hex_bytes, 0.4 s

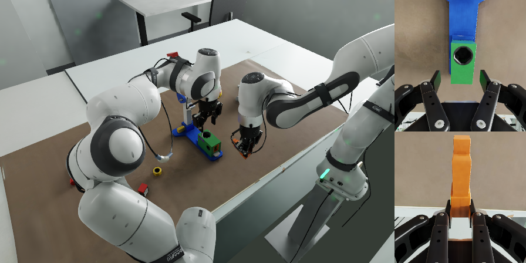R 206 754 638, 8 100 -5, 78 -3 62, 25. L 45 713 750, 2 100 2, 77 -3 63, 67. Camera 868, 0 70 71, 100 0 0

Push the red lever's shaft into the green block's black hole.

8E572F8DC81170682DFFF8F66526D77B37C570D3BA
